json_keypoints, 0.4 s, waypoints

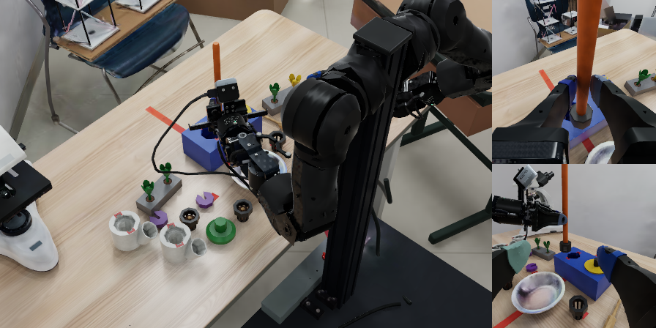R 216 -133 206, 73 67 16, 68 -74 -2, 73. L 353 13 196, 83 -53 -19, -54 -84 0, 15. Camera -372 735 1126, 45 -50 -74, -74 -67 0
{"right": {"points": [129.0, -212.8, 187.1, 184.9, -98.7, 206.9, 247.7, -166.7, 205.4]}, "left": {"points": [253.8, 76.4, 218.5, 343.9, -1.5, 195.8, 362.6, 28.0, 195.8]}}

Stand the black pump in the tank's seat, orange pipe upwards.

{"right": {"points": [140.0, -252.1, 194.9, 187.8, -131.6, 220.4, 263.3, -211.9, 219.6]}, "left": {"points": [282.1, 75.1, 212.8, 376.0, 3.3, 190.2, 386.8, 20.2, 190.1]}}
